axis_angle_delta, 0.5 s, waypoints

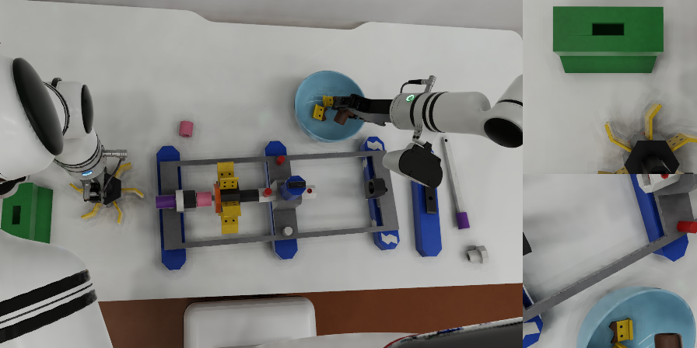R 452 -106 138, 36 31 -88, 22 89 41, 36. L 326 330 113, 0 2 -100, 100 0 0, 35. Camera 153 197 892, 23 -17 -96, -5 -98 17

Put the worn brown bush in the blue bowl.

right position: 0.9 2.3 -4.3; rotation: -0.09 -0.50 0.86 4.1; gripper: 2.6
left position: 0.0 0.0 0.0; gripper: 3.6
